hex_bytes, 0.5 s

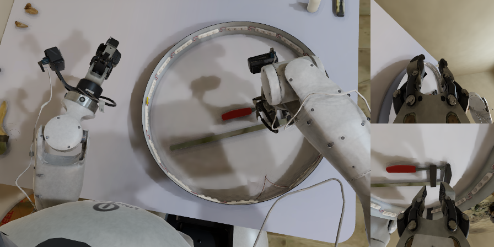R 88 764 231, -4 99 10, 98 2 20, 32. L -308 584 361, 34 13 93, 53 -84 -8, 32. Camera 845, -20 95 25, 98 20 0

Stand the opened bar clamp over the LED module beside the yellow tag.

800800800800800800BE37D177D7E782B835737BCC
